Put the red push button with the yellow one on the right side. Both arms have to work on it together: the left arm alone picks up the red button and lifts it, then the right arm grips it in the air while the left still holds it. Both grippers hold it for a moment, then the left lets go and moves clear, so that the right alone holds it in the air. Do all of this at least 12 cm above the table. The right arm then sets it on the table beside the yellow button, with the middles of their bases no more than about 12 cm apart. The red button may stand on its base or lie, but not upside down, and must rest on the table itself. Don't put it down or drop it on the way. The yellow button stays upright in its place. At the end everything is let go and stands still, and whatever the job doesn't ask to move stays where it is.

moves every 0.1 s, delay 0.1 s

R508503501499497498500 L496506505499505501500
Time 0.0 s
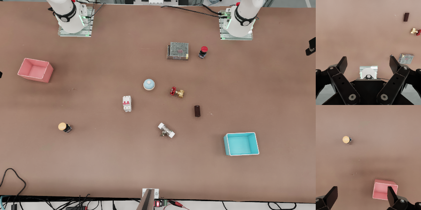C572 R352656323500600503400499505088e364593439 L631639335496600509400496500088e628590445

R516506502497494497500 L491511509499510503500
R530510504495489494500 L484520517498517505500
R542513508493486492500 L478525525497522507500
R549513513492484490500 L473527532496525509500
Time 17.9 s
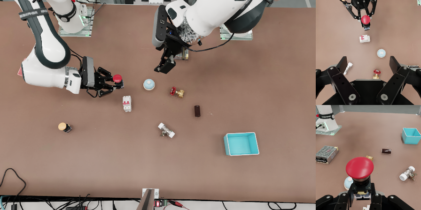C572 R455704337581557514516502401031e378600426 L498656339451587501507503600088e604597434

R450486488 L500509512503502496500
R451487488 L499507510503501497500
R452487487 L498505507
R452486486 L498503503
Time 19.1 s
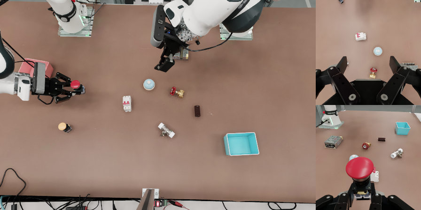C572 R412701329582556513514502401031e367601423 L498658342454589504508500600088e604597434

R452495477 L498499499
R452497477 L498499499
R452499477 L498499499
R453504478 L499499499
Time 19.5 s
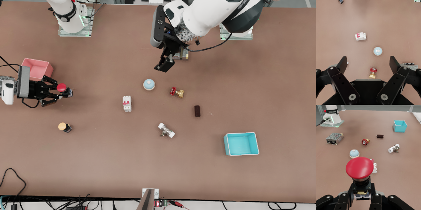C572 R398702325582556513514502401031e363604419 L498658342454589504508500600088e604597434

R453507478 L499499498
R455513479 L499499498
R456517480 L499499499
R460524481
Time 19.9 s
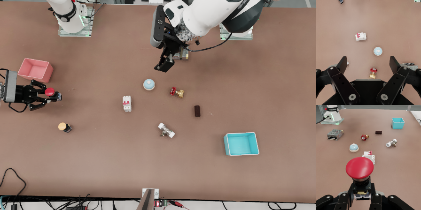C572 R385706322582556512514502401031e360608413 L498658342454589504508500600088e604597434

R464528482
R469533483
R474535484
R479537485
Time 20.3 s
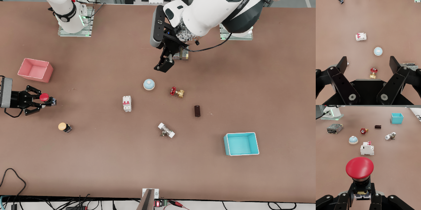C572 R375716319582556512514502401031e356615406 L498658342454588504508500600088e603597434

R483538486
R488539486
R492540486
R495541485497501500490
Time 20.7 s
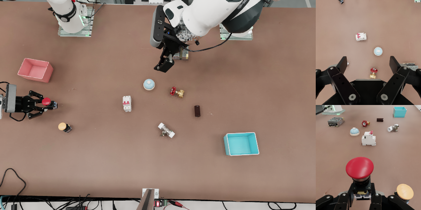C572 R371729320582556515516503401031e354623400 L498658342454588504508500600088e603597434

R497542484496502500490
R498527483496502499490
R498524482496503498490
R498520481496504498490
